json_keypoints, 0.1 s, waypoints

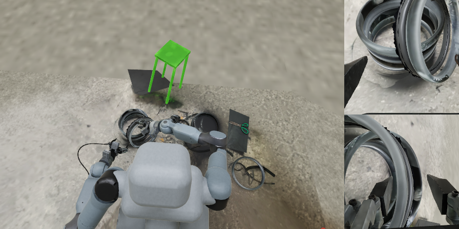R 442 265 232, 20 81 -55, 41 44 80, 47. L 303 348 238, 79 -18 -59, -25 -97 -4, 101. Camera -12 -21 1483, 41 2 -91, 8 -100 2
{"right": {"points": [417.5, 167.2, 297.2, 428.4, 249.9, 204.6, 455.8, 279.3, 258.4]}, "left": {"points": [208.0, 369.7, 308.2, 287.7, 289.2, 235.8, 317.8, 406.7, 240.1]}}

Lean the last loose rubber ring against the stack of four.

{"right": {"points": [402.2, 153.2, 338.3, 412.4, 236.0, 245.6, 440.2, 265.8, 300.3]}}
